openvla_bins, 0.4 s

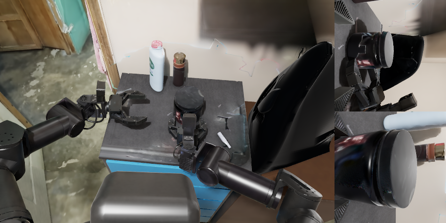R 85 23 1018, 7 -52 85, 100 5 -5, 103. L -69 -16 955, 99 2 16, 8 82 -57, 103. Camera 867, 0 -57 -82

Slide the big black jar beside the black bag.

163 71 166 131 140 146 255 128 128 128 128 128 128 255
